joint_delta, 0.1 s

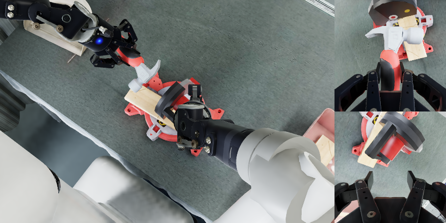R joints -121 -15 141 -116 31 -8 33, 389 -96 250, 38 9 -92, 77 52 37, 62. L joints -89 46 -110 -99 -49 -29 -22, 432 134 217, 27 -45 -85, -89 22 -40, 37. Camera 138 -179 1102, 24 16 -96, 56 -83 0

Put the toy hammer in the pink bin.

R461518489438518531544494 L476466514487503499479463
